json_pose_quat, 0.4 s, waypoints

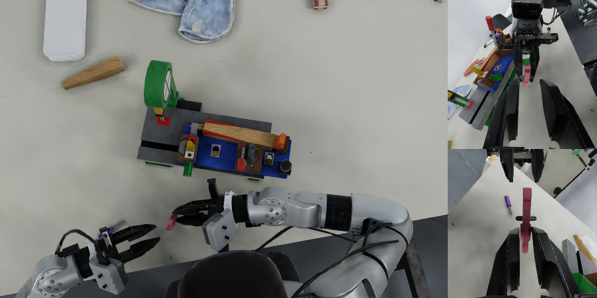R 193 65 87, 14 96 -26, 81 4 59, 10. L 166 117 116, 20 -96 -19, -80 -5 -60, 20. Camera 81 8 926, 25 -5 -97, -21 -98 0
{"right": {"position": [0.193, 0.065, 0.087], "rotation": [0.229, -0.400, -0.685, -0.564], "gripper": 0.010}, "left": {"position": [0.166, 0.117, 0.116], "rotation": [0.222, 0.411, -0.653, 0.596], "gripper": 0.020}}

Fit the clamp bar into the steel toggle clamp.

{"right": {"position": [0.189, 0.067, 0.091], "rotation": [0.233, -0.395, -0.684, -0.567], "gripper": 0.000}, "left": {"position": [0.166, 0.117, 0.115], "rotation": [0.224, 0.413, -0.652, 0.595], "gripper": 0.019}}
